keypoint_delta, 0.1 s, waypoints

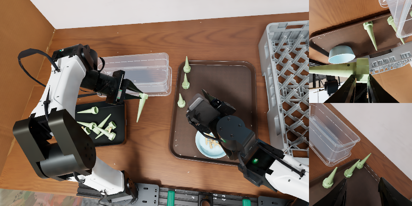R 26 561 244, -40 26 88, 73 -49 48, 37. L -167 574 279, 68 73 -2, 29 -24 93, 13. Camera 754, -18 91 39, 98 19 0

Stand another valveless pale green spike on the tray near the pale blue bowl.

R503523486509471517478441494 L579504554531460465550430476
